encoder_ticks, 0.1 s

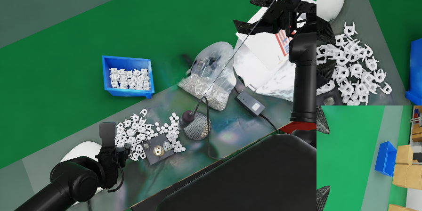R joints -4 -11 -33 -95 20 29 65, 496 -432 237, 76 32 -56, 39 -92 -1, 95. L joints -42 51 -96 -107 88 22 44, 286 147 42, 30 -14 -94, -41 -91 0, 36. Camera 171 38 981, 20 -10 -98, -45 -89 0
1997,1920,1668,966,2277,2379,2793,95,1565,2630,958,835,3051,2303,2549,36

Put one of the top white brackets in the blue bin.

1997,1920,1668,966,2277,2379,2793,95,1567,2623,956,846,3049,2301,2545,36
